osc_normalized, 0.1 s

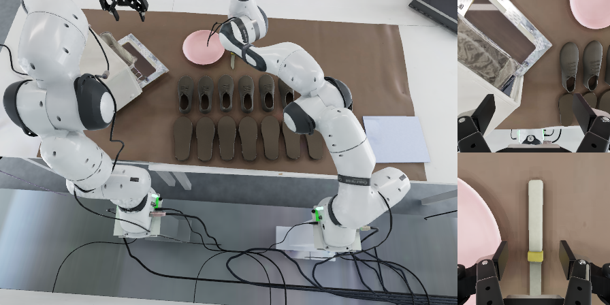R 718 54 47, 20 10 -97, 1 -100 -10, 60. L 555 409 332, -8 -3 -100, 0 -100 3, 88. Camera -180 20 1085, 33 2 -94, 6 -100 0

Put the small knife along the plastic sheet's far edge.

[0.000, 0.001, -0.019, 0.000, 0.000, 0.000, -0.36, 0.000, 0.000, 0.000, 0.000, 0.000, 0.000, -1.00]
